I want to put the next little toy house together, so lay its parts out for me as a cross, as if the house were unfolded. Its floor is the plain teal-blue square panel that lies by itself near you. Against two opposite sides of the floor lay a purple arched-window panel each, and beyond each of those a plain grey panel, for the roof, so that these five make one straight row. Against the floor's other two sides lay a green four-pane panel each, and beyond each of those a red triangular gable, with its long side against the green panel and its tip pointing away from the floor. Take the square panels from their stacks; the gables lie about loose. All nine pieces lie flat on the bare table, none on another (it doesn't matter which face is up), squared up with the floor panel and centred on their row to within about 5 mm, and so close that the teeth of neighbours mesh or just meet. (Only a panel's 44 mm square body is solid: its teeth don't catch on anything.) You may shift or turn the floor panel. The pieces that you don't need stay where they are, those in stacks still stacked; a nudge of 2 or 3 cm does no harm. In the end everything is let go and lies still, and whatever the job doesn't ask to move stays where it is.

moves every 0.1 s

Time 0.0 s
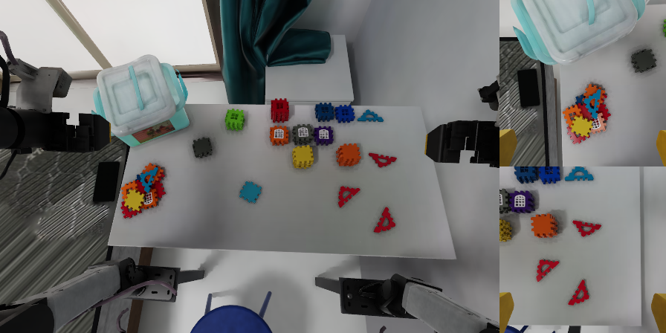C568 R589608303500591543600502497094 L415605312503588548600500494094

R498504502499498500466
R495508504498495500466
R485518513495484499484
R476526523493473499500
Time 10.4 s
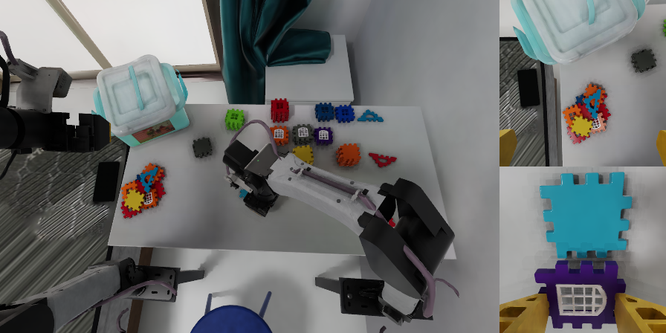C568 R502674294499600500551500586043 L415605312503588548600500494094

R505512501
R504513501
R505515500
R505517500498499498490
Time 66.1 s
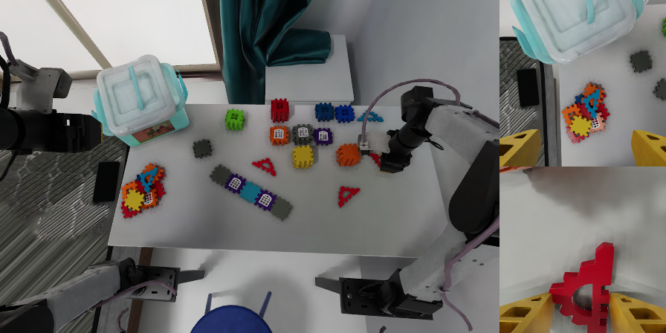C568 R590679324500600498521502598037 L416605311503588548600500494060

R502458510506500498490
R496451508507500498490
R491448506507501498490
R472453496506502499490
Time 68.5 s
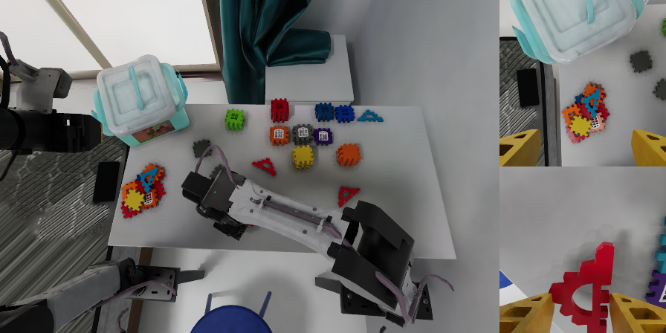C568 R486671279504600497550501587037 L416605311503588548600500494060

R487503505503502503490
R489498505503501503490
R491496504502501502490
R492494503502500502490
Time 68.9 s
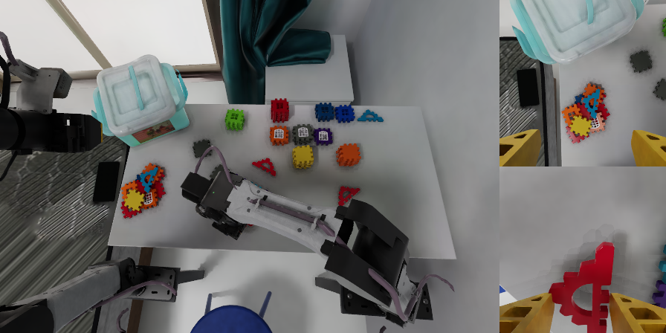C568 R485673279503600497551501586037 L416605311503588548600500494060

R491494503502500502490
R492493503503500503490
R492492503503500503490
R494493502
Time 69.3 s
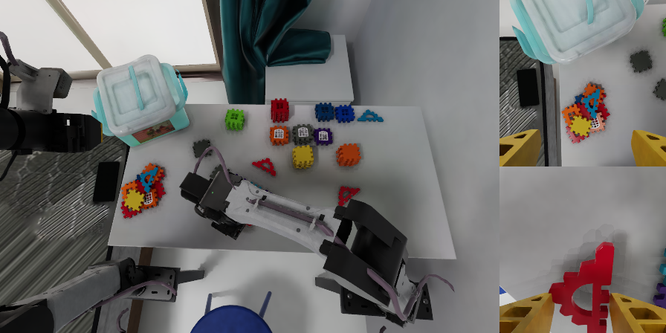C568 R484673279502600497551501586037 L416605311503588548600500494060

R495494503
R497495503
R498496502
R499497502
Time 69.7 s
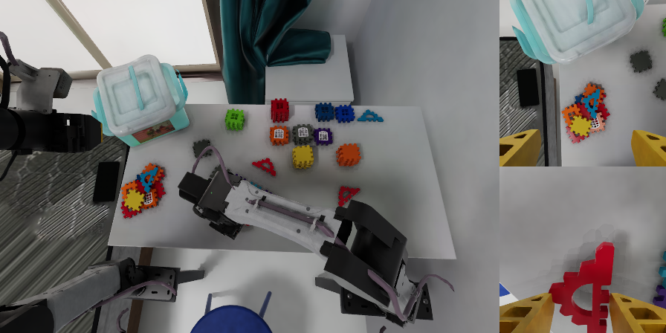C568 R483673279501600498551501586037 L416605311503588548600500494060

R499497502
R500497501
R500497501
R500497501
R500497501
R500497500
R500497500
R500497500
R500498500
R500498500
R500498500
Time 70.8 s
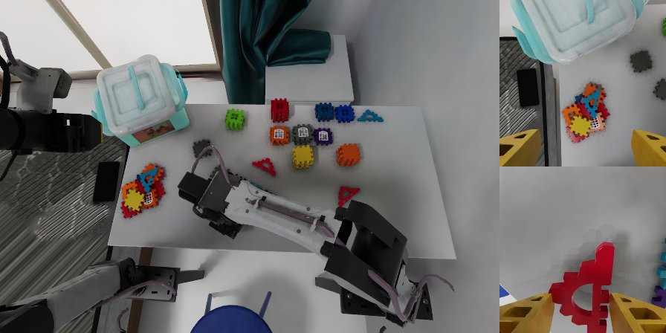C568 R483672280501600499551501586037 L416605311503588548600500494060

hold
hold
hold
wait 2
R498507501
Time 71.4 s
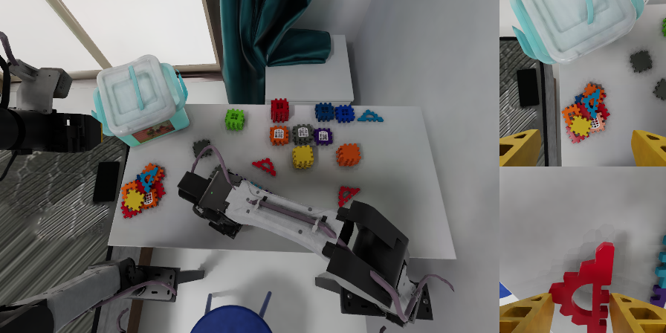C568 R483672280500600499551501586037 L416605311503588548600500494060

R497512501
R497515501
R500516500498499497490
R502519499498499496490
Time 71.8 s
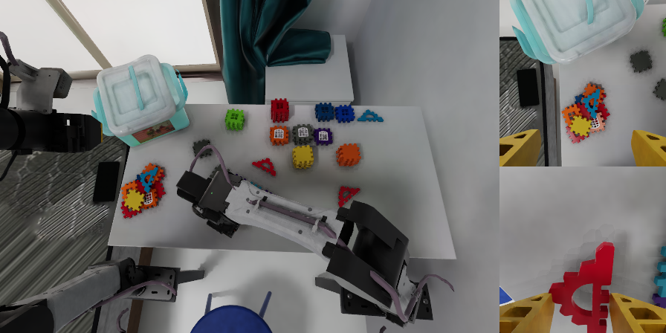C568 R481672281497600501550501586037 L416605311503588548600500494060

R501521499498499496490
R500524500498500496490
R501527499497500495490
R501528499497499495490
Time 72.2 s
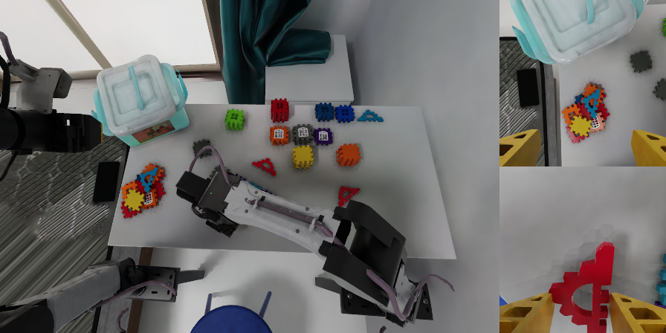C568 R480673281497600501550501586037 L416605311503588548600500494060

R502526499497499495490
R502522499497499495490
R503519498498499496490
R502518499498500496490
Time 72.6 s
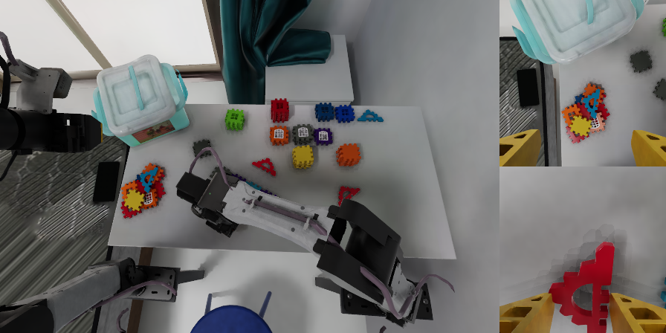C568 R480675281497600501551501586037 L416605311503588548600500494060

R503517498498500496490
R504517498497499495490
R503515498498499496490
R502509499
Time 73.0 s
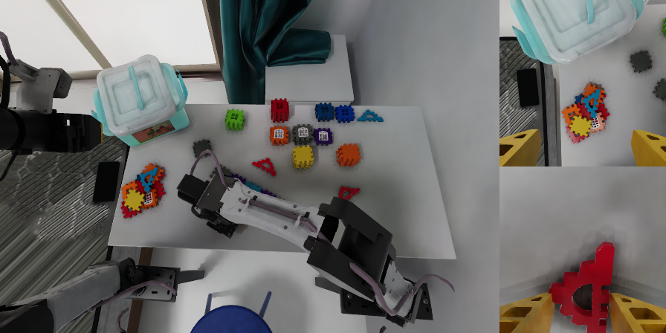C568 R480679281500600499551501586037 L416605311503588548600500494060

R501502500
hold
hold
R500500500500500500520 L503503501
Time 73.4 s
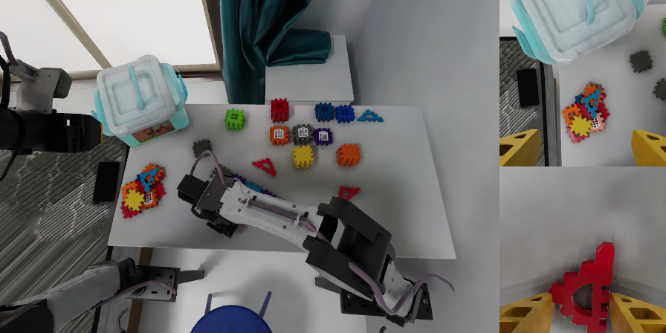C568 R480679281501600499550501586039 L416605311503588548600500494060

R500500500500500500520 L506506502
R497488502501500502513 L520513505498501500500
R493476504502500504500 L533521506496501501500
R493466504502500505500 L546529510494501501500
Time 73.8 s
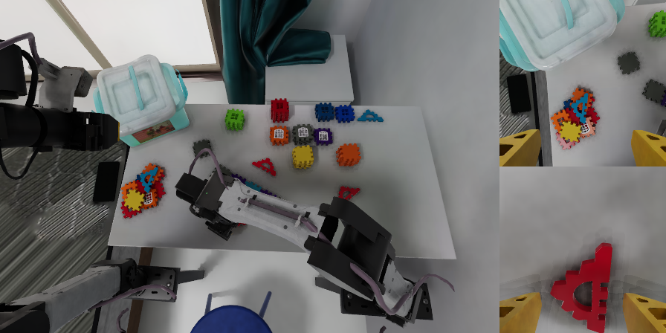C568 R479677281500600499550501586055 L425607314507588548599498488060

R495460503502500504500 L551534513493498502500
R505451502502502504500 L552541517492497503500
R511443504503504506500 L550545519492496503500
R530435508504509508500 L546548523492495504500
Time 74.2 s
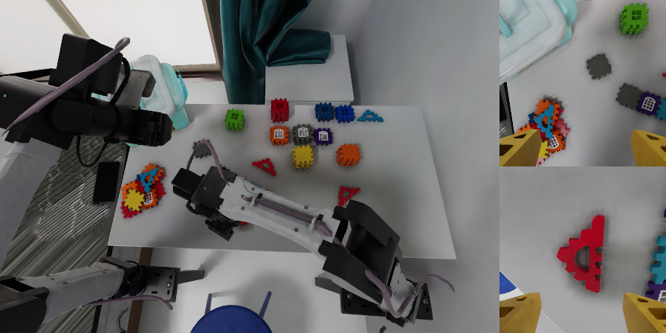C568 R482667280502600498551500586055 L446618320510591541598497482060

R544430512505515509500 L544549526492496504500
R564429515506520509500 L543551531493497504500
R575434514505524507500 L542549535494498504500
R579437513506525506500 L542543542495499503500
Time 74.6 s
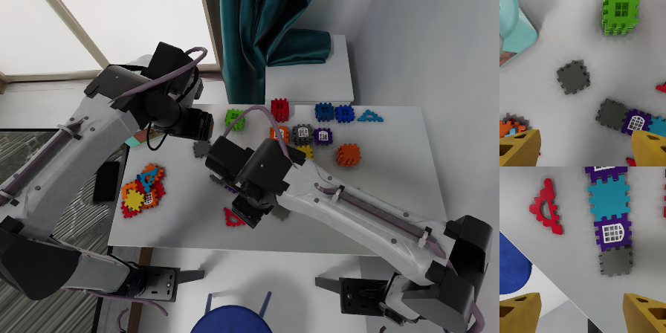C568 R498646285494600503563501578055 L460634329508594532598498482060

R578437513507525506500 L542537549497500502500
R577439513508524507500 L539534553498501502500
R577442513508524507500 L536534552498501502500
R575446514509524507500 L528532542
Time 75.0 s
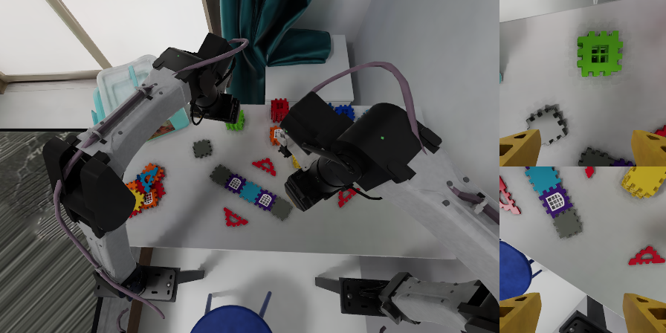C568 R527624290491599512583501555055 L475649348506596527598499481060

R573447515511523507500 L521531532499501501500
R572455513512521506500 L513525520
R573463512512520505500 L509520514
R573475510511519504500 L506514509
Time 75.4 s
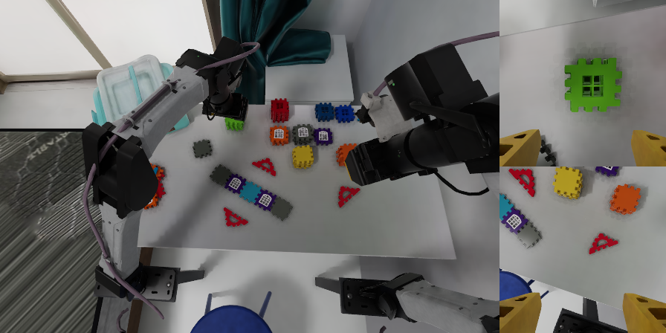C568 R553611297492597525596500529055 L479658355505597525598500481060

R572484509511518503500 L505510507
R568490508511516503500 L504506505
R566496507511515503500 L503504504
R555502504508512503500 L503503503
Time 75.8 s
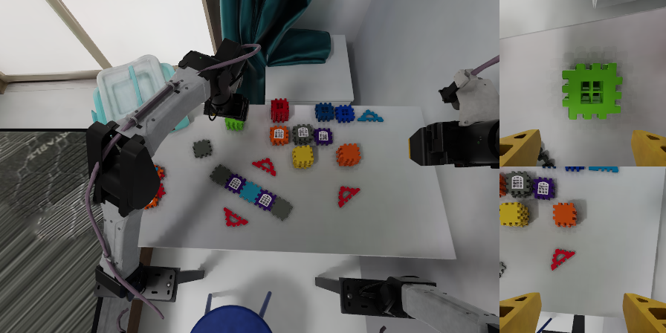C568 R579607302499593538600499504055 L479660356505597525598500481060

R545503503506509503500 L503503503
R525502500504504503500 L503503503
R512502499503502502500 L502502502
R502503499502499503500 L502501501
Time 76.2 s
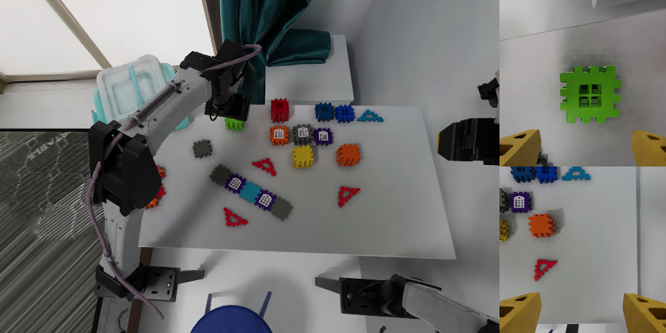C568 R589607304502591542600499496055 L480660356506596526598500481060

R499504498
R498504498
R497504498
R498504498
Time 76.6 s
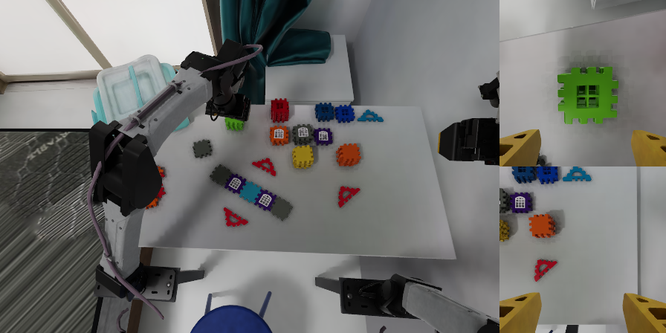C568 R589607304501591542600500497055 L480660356506596526598499480060

R498504498
R498502497
R498499498
R499498498
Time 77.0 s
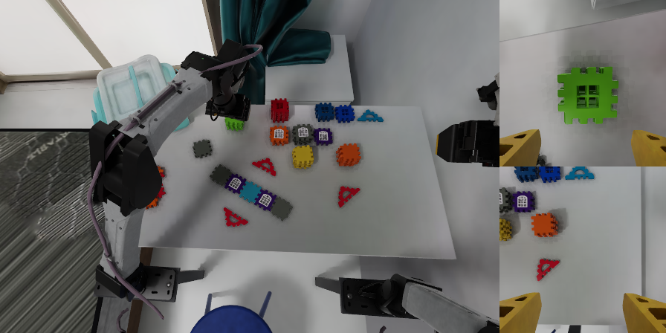C568 R589608303499591542600502497055 L480660356506596526598499480060

R500499499
R500500499
hold
hold
L500507504
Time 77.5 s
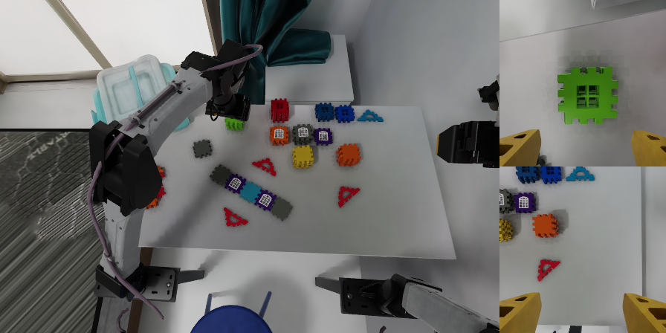C568 R589608303499590543600502497055 L480660356506596526598499480060

L500513508
L499517508
L497513505
L497510504
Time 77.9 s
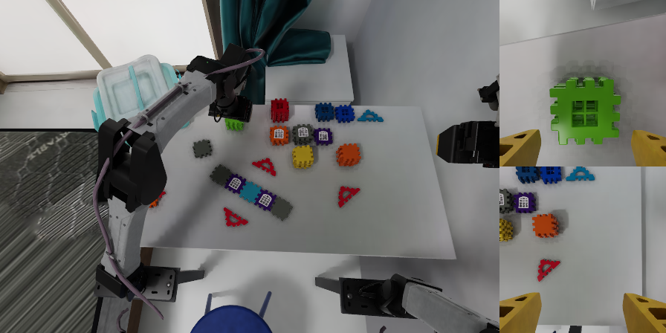C568 R589608303499590543600502497055 L481665358506596526598499480060

L498507504
L499508504
L498510503
L498510503
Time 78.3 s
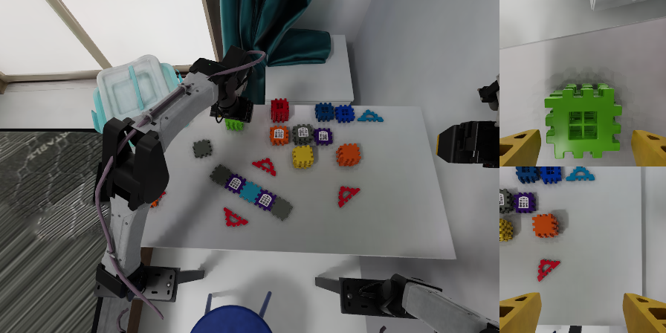C568 R589608303499590543600502497055 L482668359506596526598499480060

L498509503
L497507502
L497505501
L497504500
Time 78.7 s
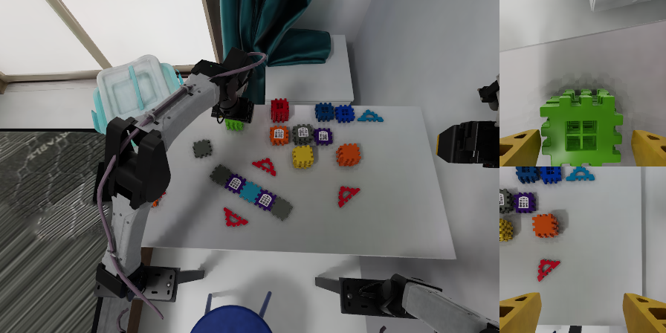C568 R589608303499590543600502497055 L482669360506596527598499480060

L497502500
L497501500
L496501501
L497501500
L498501500
L498501500
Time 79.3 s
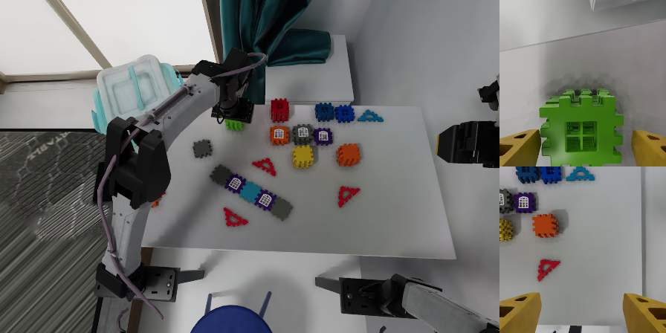C568 R589608303499590543600502497055 L482670360506596526598499480060

L498501500
L498501500
L498501500
hold
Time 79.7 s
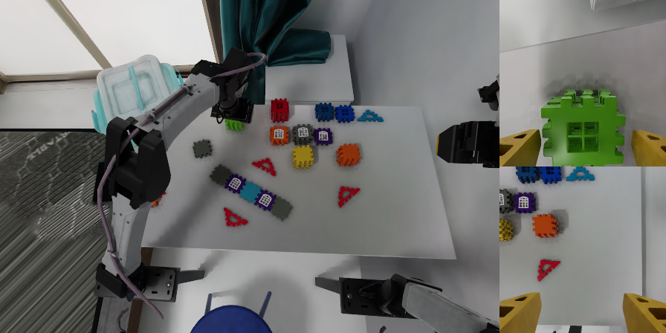C568 R589608303499590543600502497055 L482670360506596526598500479060

hold
hold
hold
L500500499500500500468
L500500500500500500468
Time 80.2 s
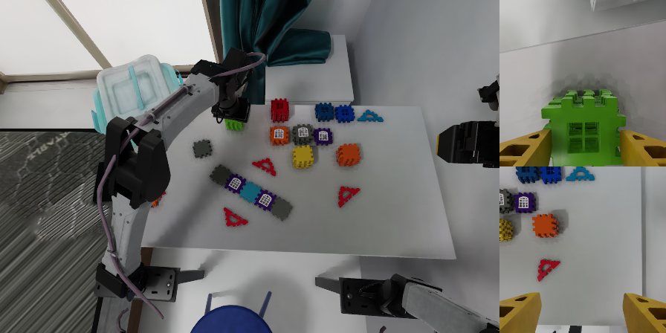C568 R589608303499590543600502497055 L482670360506596526598500480043

L500500500500500500485
L500500500500500500487
L502491502501500499487
L503482504503500499487
L503474504503500499490
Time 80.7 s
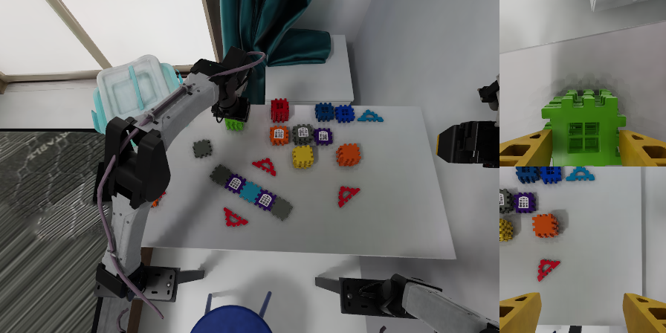C568 R589608303499590543600502497055 L482669360506596526598500480043

L502469504
L503469500
L503471497502501499490
L506477480501504500490
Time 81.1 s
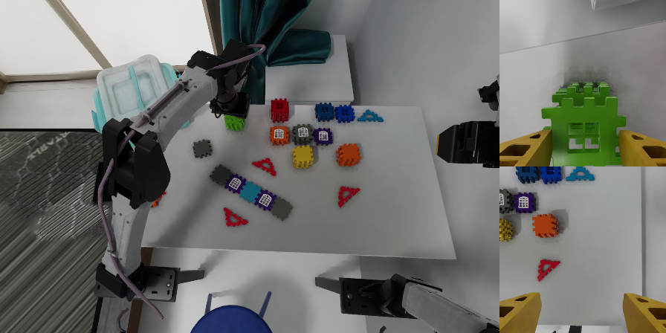C568 R589608303499590543600502497055 L481664359505597525598500479043

L512477467502506499490
L515480441501510499490
L521479422502514499490
L524481412502516498490
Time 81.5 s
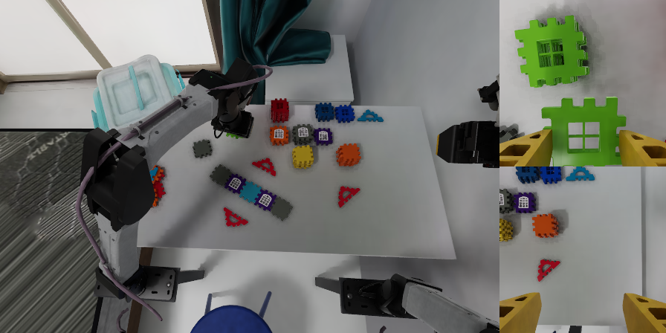C568 R589608303499590543600502497055 L485662341507597523595501469043

L525484412502516498490
L525493422502514498490
L526500432502512498490
L521508452501507499490
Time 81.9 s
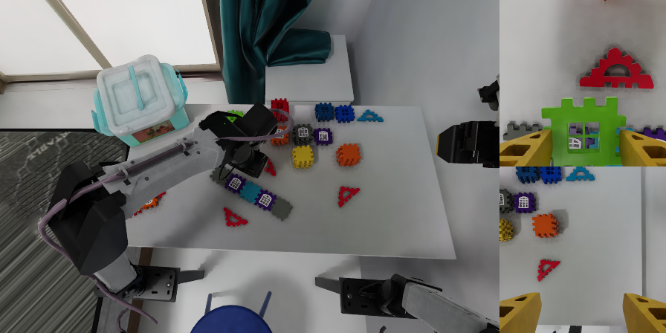C568 R589608303499590543600502497055 L495663316512597522587500451043

L516512468501504499490
L509513486
L504514495
L502513498
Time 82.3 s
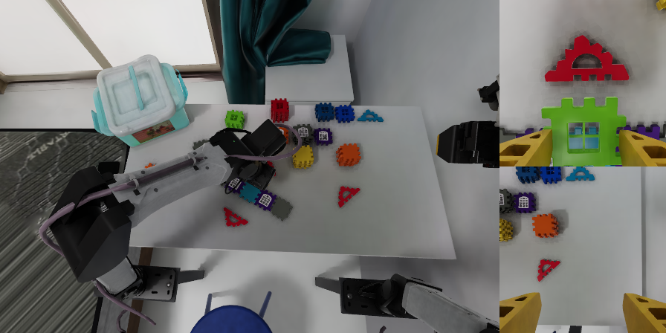C568 R589608303499590543600502497055 L499667312516596523586498449043

L501515497
L499513495499498503490
L498509494499498502490
L498505494
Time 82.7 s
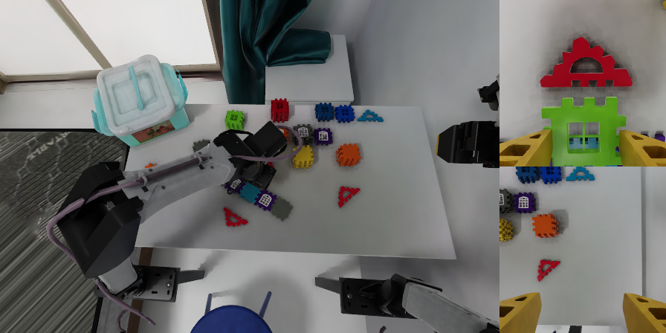C568 R589608303499590543600502497055 L500669313515596523586499449043

L498503495
L498503495
L498503495
L498503495
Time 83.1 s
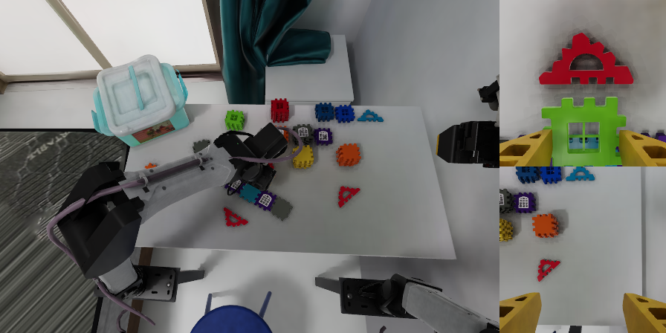C568 R589608303499590543600502497055 L499670312514596523586499450043

L499501497
hold
L500498501
L500498500
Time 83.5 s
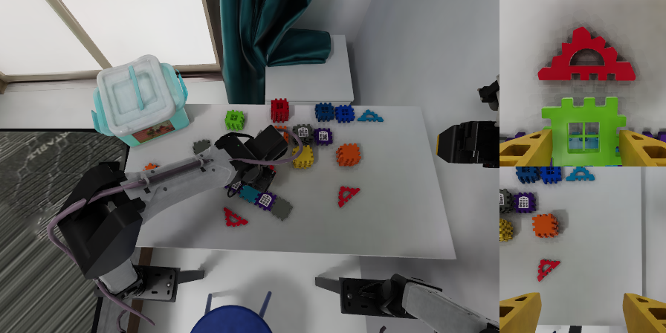C568 R589608303499590543600502497055 L499671311513597523587500450043

L500498500
hold
L500498500
L500498500
L501498500
L501497500
L501497500
L501498500
L501498501
L501498501
L501498501
L501498501
L501498501
L501498501
L502503502501501500490
L504508503
L504512503
L501513500
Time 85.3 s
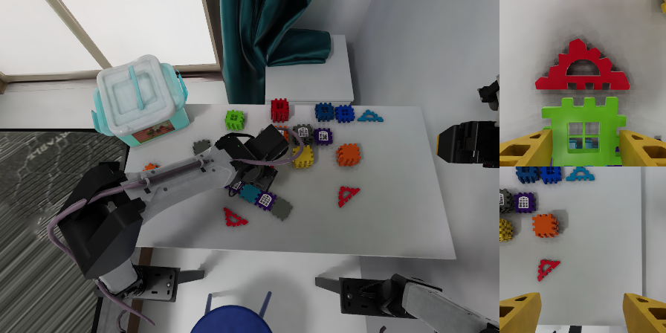C568 R589608303499590543600502497055 L500670312516596525587498450043

L499517499498501503490
L499520499498501503490
L499523499498501504490
L498526498497501504490
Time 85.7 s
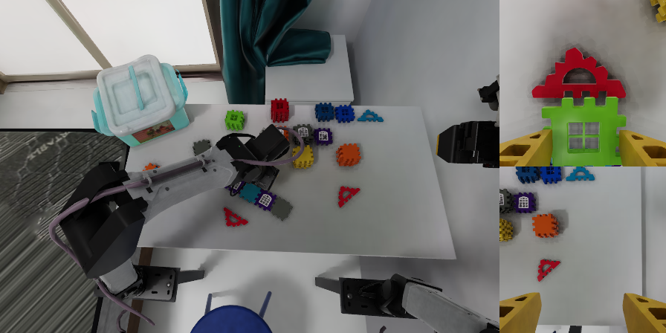C568 R589608303499590543600502497055 L502671313518595526587498450043

L497527498497501505490
L496524497496501505490
L495521497496501505490
L496518497497501504490
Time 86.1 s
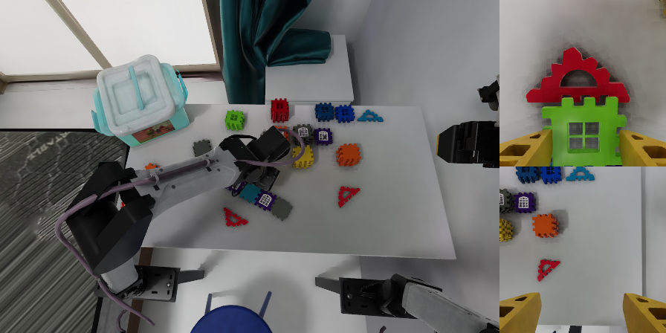C568 R589608303499590543600502497055 L502673314517595526587498450043

L496516497497501504490
L496516497497501504490
L496516497497501504490
L496514498498501503490
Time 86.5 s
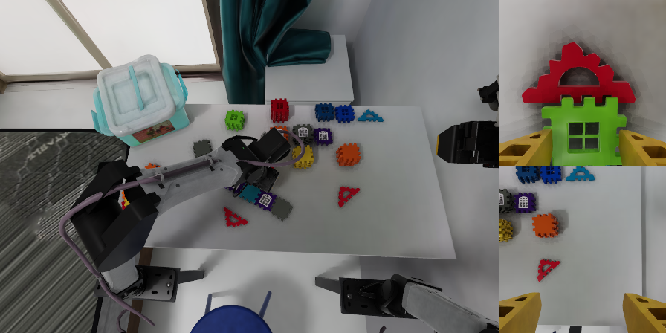C568 R589608303499590543600502497055 L502676313515596524587499450043

L498508498
L498504499
L499502499
L499502499
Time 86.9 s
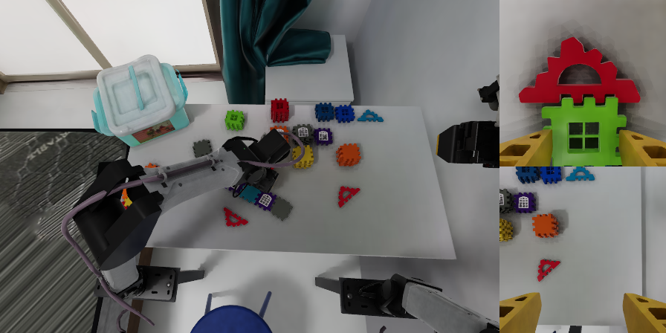C568 R589608303499590543600502497055 L501677313514596523586500449043

hold
hold
hold
hold
hold
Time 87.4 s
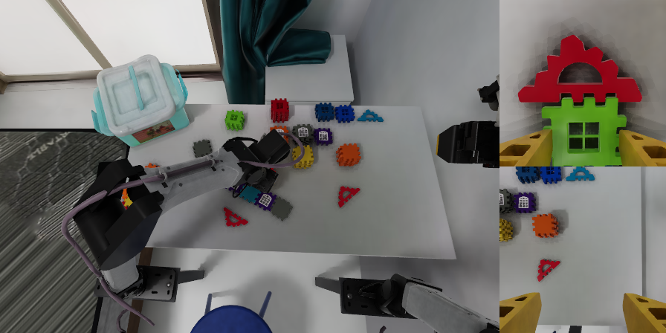C568 R589608303499590543600502497055 L501677313514596523586500449043

L500500500500500500519
L500500500500500500519
L500500500500500500513
hold
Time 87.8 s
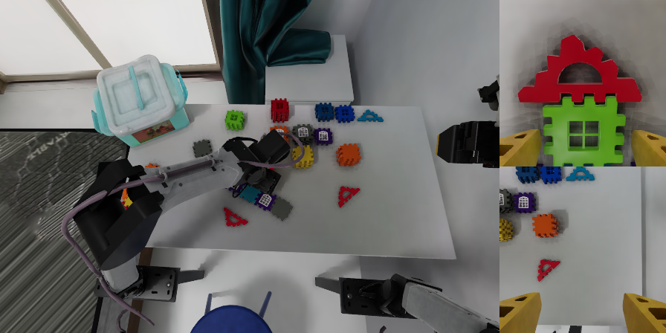C568 R589608303499590543600502497055 L501677313514596523586500449060

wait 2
L503487503501500498500
L507475506503500496500
L507464506503500496500
L508453507504500495500
L506444515505499494500
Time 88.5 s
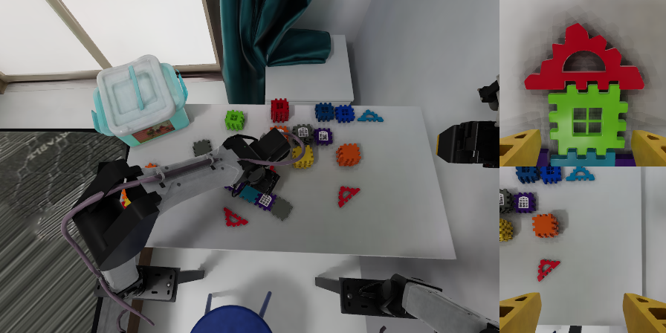C568 R589608303499590543600502497055 L500674312511597521586501449060

L502440522505497494500
L491444539505493495500
L479450555504489495500
L467460568504485496500
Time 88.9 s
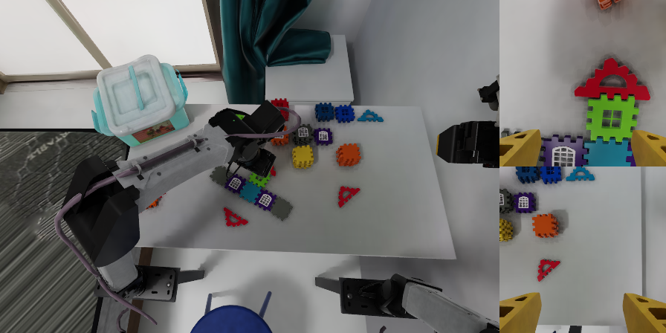C568 R589608303499590543600502497055 L495662323510597523590501457060

L462474573502483497500
L463489571501484499500
L466494570500485498500
L477495558501489498500
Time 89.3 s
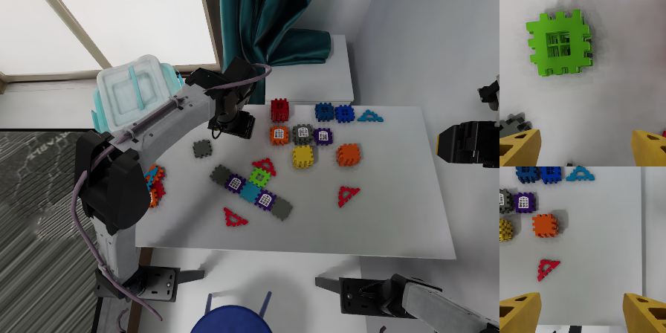C568 R589608303499590543600502497055 L482660346504597524597502475060

L486495547503492497500
L495499529503496497500
L501501517502498497500
L504500512502499497500
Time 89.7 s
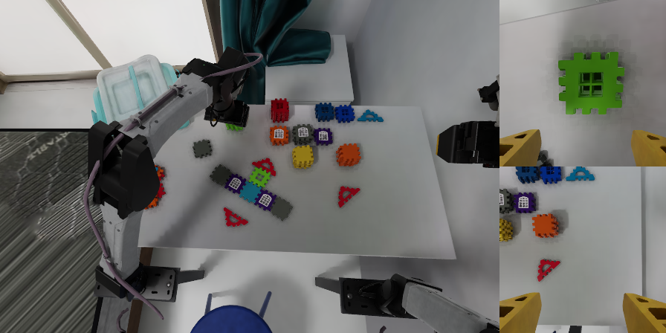C568 R589608303499590543600502497055 L479664353503597524598502480060

L504497512502499497500
L503493511503499497500
L503490510503499497500
L502489509503499497500
